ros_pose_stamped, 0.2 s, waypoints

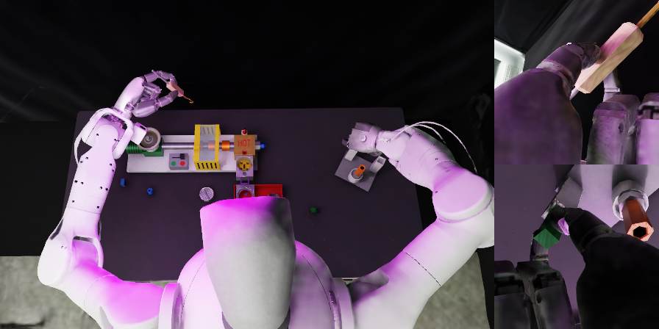R 506 -353 111, 37 -19 -91, -58 -82 -6, 12, tips -45 -84 196, -44 -103 196, -28 -77 98, -6 -78 91, 12 -85 82. L 568 187 377, 14 -98 -12, 99 14 1, 12, tips -43 87 192, -44 108 193, -26 79 99, -6 81 93, 13 87 83. Camera 22 17 1262, 35 -1 -94, -3 -100 0
right_pose: {position: {x: 0.5062, y: -0.3534, z: 0.1107}, orientation: {x: 0.930, y: -0.302, z: 0.207, w: 0.034}}
right_gripper: {position: 0.0117}
right_thumb: {thumb_x: -0.0446, thumb_y: -0.0840, thumb_z: 0.1964}
right_index: {index_x: -0.0440, index_y: -0.1035, index_z: 0.1961}
right_middle: {middle_x: -0.0280, middle_y: -0.0772, middle_z: 0.0979}
right_ring: {ring_x: -0.0064, ring_y: -0.0776, ring_z: 0.0915}
right_little: {little_x: 0.0124, little_y: -0.0845, little_z: 0.0818}
left_pose: {position: {x: 0.5683, y: 0.1875, z: 0.3765}, orientation: {x: 0.495, y: 0.563, z: -0.430, w: 0.503}}
left_gripper: {position: 0.0119}
left_thumb: {thumb_x: -0.0426, thumb_y: 0.0868, thumb_z: 0.1921}
left_index: {index_x: -0.0439, index_y: 0.1079, index_z: 0.1932}
left_middle: {middle_x: -0.0263, middle_y: 0.0792, middle_z: 0.0988}
left_ring: {ring_x: -0.0061, ring_y: 0.0815, ring_z: 0.0932}
left_little: {little_x: 0.0128, little_y: 0.0865, little_z: 0.0830}

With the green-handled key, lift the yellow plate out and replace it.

right_pose: {position: {x: 0.5060, y: -0.3530, z: 0.1102}, orientation: {x: 0.936, y: -0.282, z: 0.208, w: 0.029}}
right_gripper: {position: 0.0000}
right_thumb: {thumb_x: -0.0448, thumb_y: -0.0834, thumb_z: 0.1966}
right_index: {index_x: -0.0439, index_y: -0.1032, index_z: 0.1961}
right_little: {little_x: 0.0124, little_y: -0.0846, little_z: 0.0817}
left_pose: {position: {x: 0.5677, y: 0.1865, z: 0.3763}, orientation: {x: 0.495, y: 0.562, z: -0.431, w: 0.502}}
left_gripper: {position: 0.0000}
left_thumb: {thumb_x: -0.0431, thumb_y: 0.0858, thumb_z: 0.1926}
left_index: {index_x: -0.0436, index_y: 0.1070, index_z: 0.1928}
left_middle: {middle_x: -0.0262, middle_y: 0.0791, middle_z: 0.0990}
left_ring: {ring_x: -0.0060, ring_y: 0.0814, ring_z: 0.0933}
